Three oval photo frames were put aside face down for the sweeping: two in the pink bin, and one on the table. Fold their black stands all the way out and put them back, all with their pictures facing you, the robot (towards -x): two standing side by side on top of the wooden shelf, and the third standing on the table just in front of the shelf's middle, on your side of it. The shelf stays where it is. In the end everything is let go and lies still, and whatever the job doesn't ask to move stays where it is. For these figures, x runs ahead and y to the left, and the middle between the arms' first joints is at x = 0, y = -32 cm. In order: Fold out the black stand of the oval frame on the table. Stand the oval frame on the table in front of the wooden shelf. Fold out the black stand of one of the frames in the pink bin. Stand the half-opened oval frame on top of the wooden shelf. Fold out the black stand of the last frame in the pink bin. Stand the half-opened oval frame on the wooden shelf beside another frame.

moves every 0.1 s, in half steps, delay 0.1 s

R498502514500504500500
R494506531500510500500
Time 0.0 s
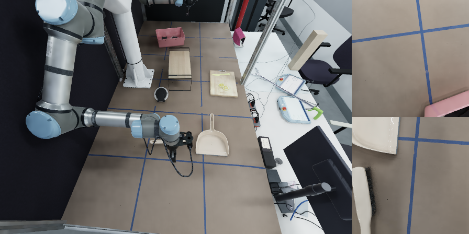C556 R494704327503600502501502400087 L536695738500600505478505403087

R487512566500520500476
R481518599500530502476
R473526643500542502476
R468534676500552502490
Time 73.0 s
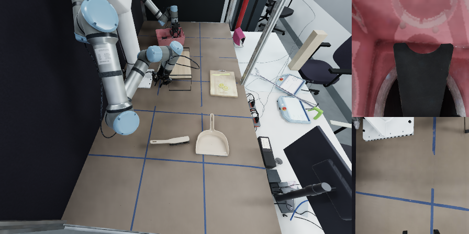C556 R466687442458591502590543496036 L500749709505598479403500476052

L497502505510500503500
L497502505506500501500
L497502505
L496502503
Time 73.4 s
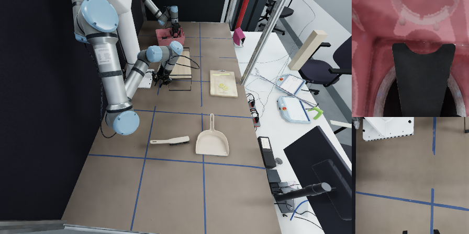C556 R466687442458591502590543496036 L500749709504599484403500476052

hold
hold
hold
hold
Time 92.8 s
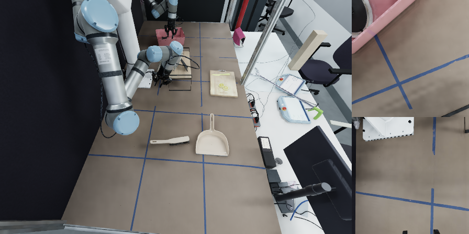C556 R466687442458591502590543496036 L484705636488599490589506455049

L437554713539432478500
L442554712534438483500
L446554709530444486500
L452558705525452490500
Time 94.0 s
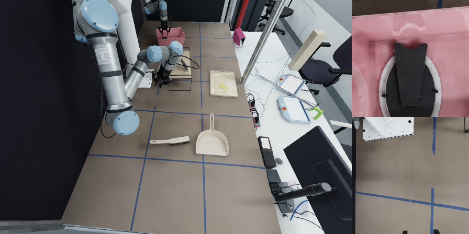C556 R466687442458591502590543496036 L469732695500600505600500507049

L492598517492500499500
L493578511
L495562507
L497540505
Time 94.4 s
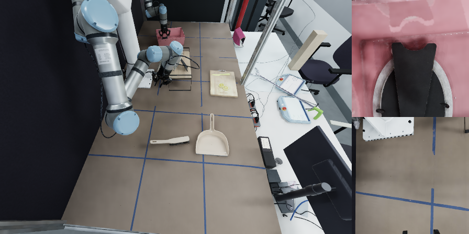C556 R466687442458591502590543496036 L468743698500600500600500507049

L497524505
L498514502
L498508502
L498504502
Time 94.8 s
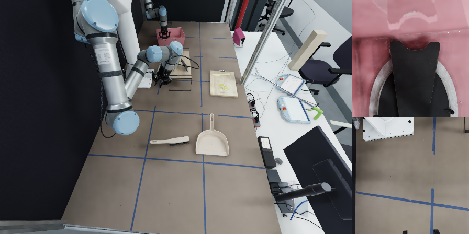C556 R466687442458591502590543496036 L468747698501600500600499507049

L498502502
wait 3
L496500503
L494500501
L492502501500502502500
L490502501
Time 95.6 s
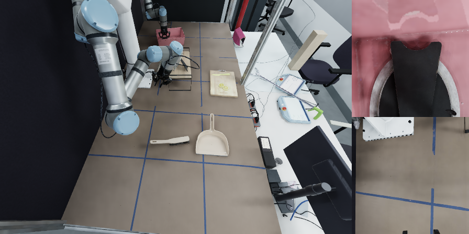C556 R466687442458591502590543496036 L467747698500600500600500507049

L492504503
L494508503
L496510503
L498512502
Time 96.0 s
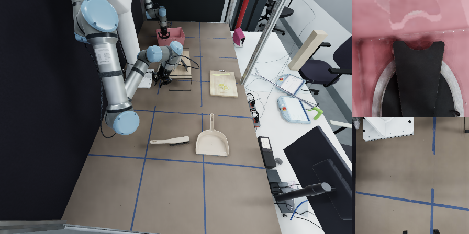C556 R466687442458591502590543496036 L466748698500600500600500506049

L500512500
L500510498
L502506498
L502504498
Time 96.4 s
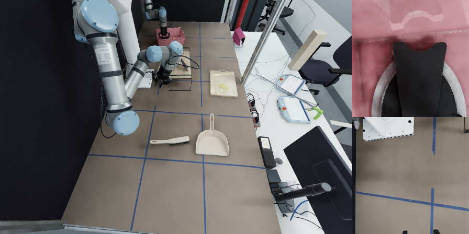C556 R466687442458591502590543496036 L466749698499600501600501506049

hold
hold
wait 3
L500500500498500500460
L500500500498500500460
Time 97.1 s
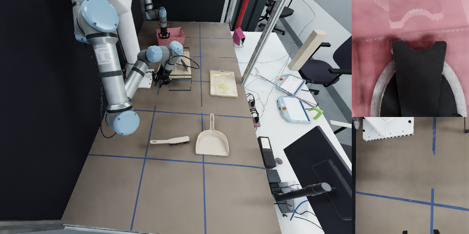C556 R466687442458591502590543496036 L466750698500600500600500506049

L500500500500500500460
hold
L500500500500500500460
L500500500500500500460
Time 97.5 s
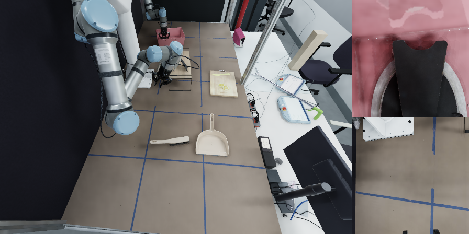C556 R466687442458591502590543496036 L467749698500600499600500506040

L500500500500500500460
hold
L500500500502500500490
L500500500504500499490
L500498500512500500490
L500496500518500500490
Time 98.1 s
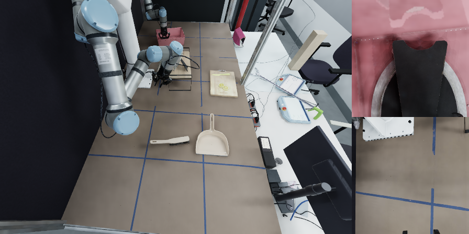C556 R466687442458591502590543496036 L467749698500600500600500506040

L500494498526500500490
L500494498531500502490
L502494498537500503490
L501494496539500503490
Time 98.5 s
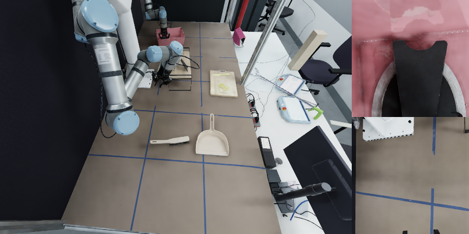C556 R466687442458591502590543496036 L467749698500600510600500506040

L503494495539500503490
L503492495539500503490
L501494496531500502490
L501494496525500503490
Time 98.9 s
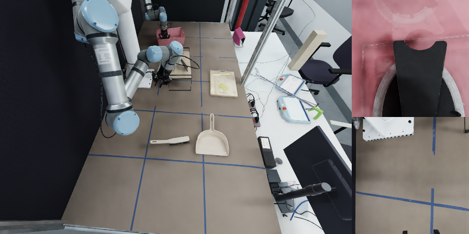C556 R466687442458591502590543496036 L467748697498597526600500506040

L499496496516500502514
L500498498510500501512
L500498498506500499512
L500500498502500500512
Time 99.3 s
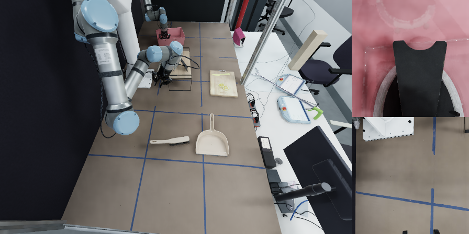C556 R466687442458591502590543496036 L467748697498594534600500506042

L500500498500500500507
hold
hold
hold
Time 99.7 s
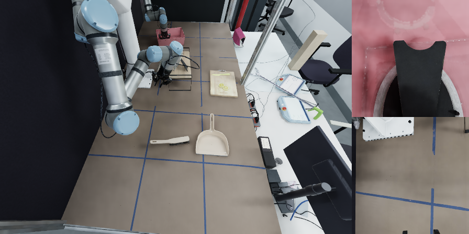C556 R466687442458591502590543496036 L467748697498594534600500506052

hold
hold
hold
L501500504
L501500504
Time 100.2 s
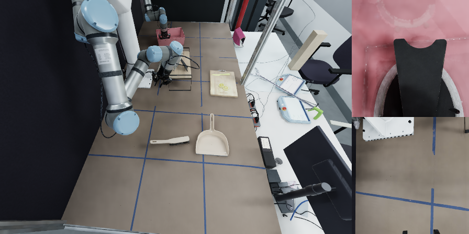C556 R466687442458591502590543496036 L467748696498594534600500506052

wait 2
L501500504498500500500
L501502504490502499500
L500504502482502499500
L498504502473500498500
L498506502469500498500
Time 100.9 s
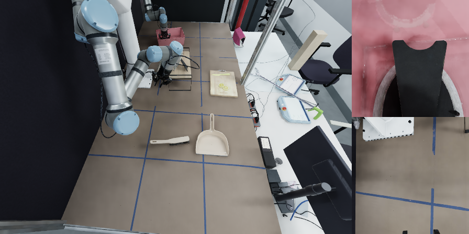C556 R466687442458591502590543496036 L467748697498595531600500506052

L498504500471500498500
L500504500476500499500
L500502500484500498500
L500500500490500499500
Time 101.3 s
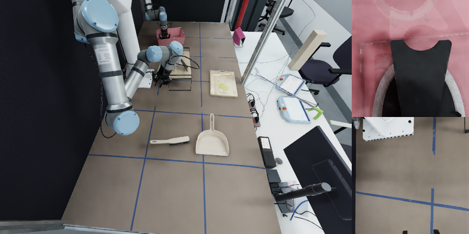C556 R466687442458591502590543496036 L467749697499598520600500506052

hold
hold
hold
hold
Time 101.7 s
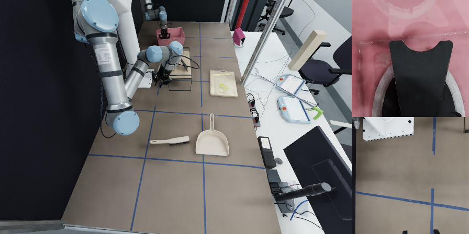C556 R466687442458591502590543496036 L467749697499599516600500506052

hold
hold
L500500500500500500460
L500500500500500500460
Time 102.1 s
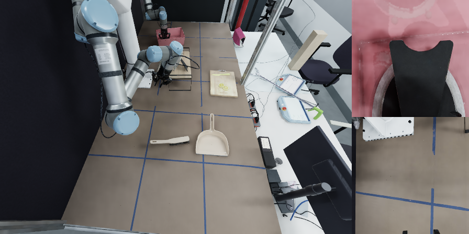C556 R466687442458591502590543496036 L467749697499599516600500506052

L500500500500500500460
hold
L500500500500500500460
L500500500500500500460
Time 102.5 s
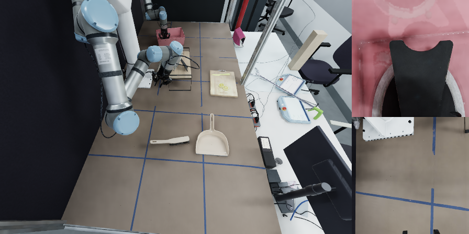C556 R466687442458591502590543496036 L467749697499599516600500506041

L500500500500500500460
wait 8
L500498500
L500494500
L500484500
L500474498
L500458498
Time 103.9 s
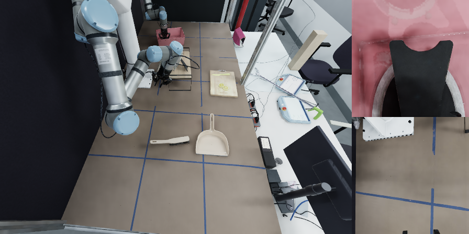C556 R466687442458591502590543496036 L467748697499599516600500506041

L502446498
L502430500
L502418500
L504408499
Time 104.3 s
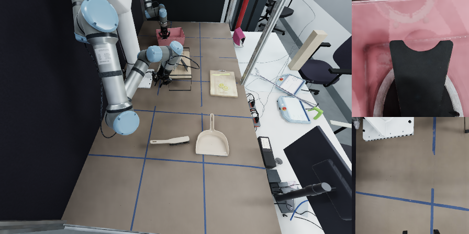C556 R466687442458591502590543496036 L467742697499599516600500506041

L504402497
L505396489502500500490
L506392483504500499490
L506386469506500501490
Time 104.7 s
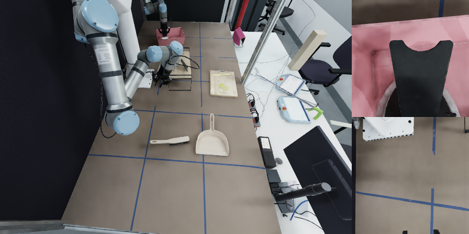C556 R466687442458591502590543496036 L468731697499599516600500506041

L508382458508500501490
L508382442508502501490
L509382430508504501490
L512384410504508501490
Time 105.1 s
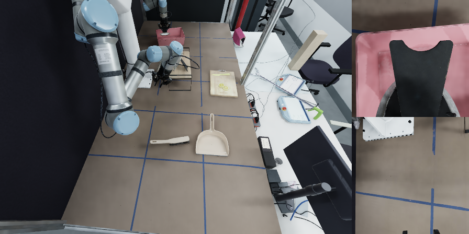C556 R466687442458591502590543496036 L469717693499598519600500506041

L515386393500512500490
L523394372494526501490
L528402355488538502490
L536412340482552504490
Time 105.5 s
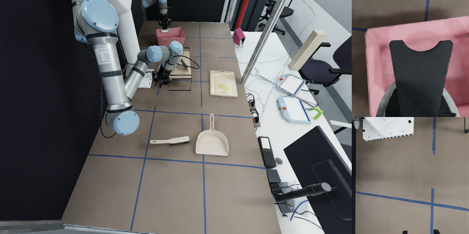C556 R466687442458591502590543496036 L471703681500598520600500501041

L541420331477564505490
L545426328473574508490
L547430328469580510490
L546434336468584517490
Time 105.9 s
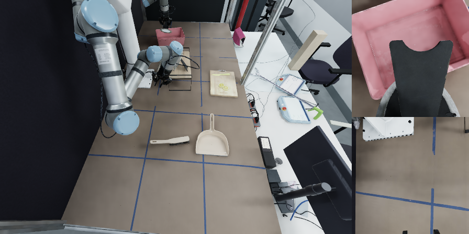C556 R466687442458591502590543496036 L475694661501599511597502476041

L543436343467586523490
L542438351467590527490
L541438357468592531490
L540440363468592535490
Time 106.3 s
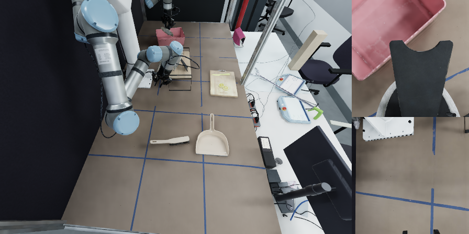C556 R466687442458591502590543496036 L480687642494600499582505443041

L538440366467592537490
L538440366467592537490
L538442364467590537490
L532448354471584536490
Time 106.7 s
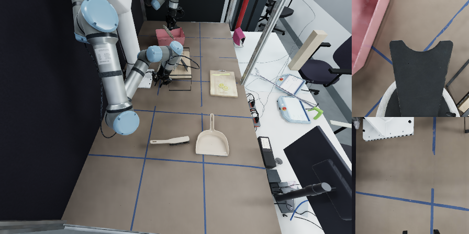C556 R466687442458591502590543496036 L485680626476597493553506415041

L527454345474578534490
L519464328482568531490
L512474313486560528490
L505486305492552527490
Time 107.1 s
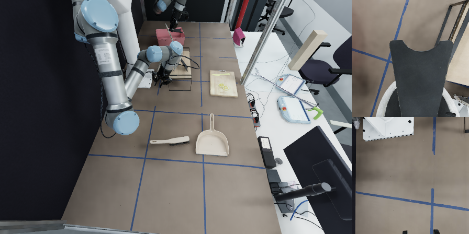C556 R466687442458591502590543496036 L489675609460591493522502402041

L499494302494546527490
L495510315495536525490
L490524328497528523490
L492540352499518520490
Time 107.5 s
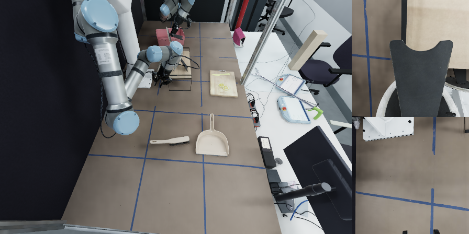C556 R466687442458591502590543496036 L489675586449586500502501400041

L493554374499512520490
L501558403499506522490
L508560426499504522490
L519556451500502526490
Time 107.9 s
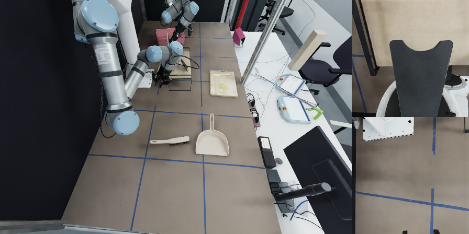C556 R466687442458591502590543496036 L489681571442581502497501400041

L530552470500502528490
L538546481500500532490
L545538488501500536490
L553530493501500538490
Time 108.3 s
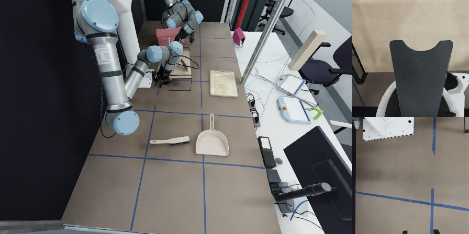C556 R466687442458591502590543496036 L492688566433574503496501400041

L555524492502500542490
L557520492500500540490
L555518492499500536490
L554516495500498528490
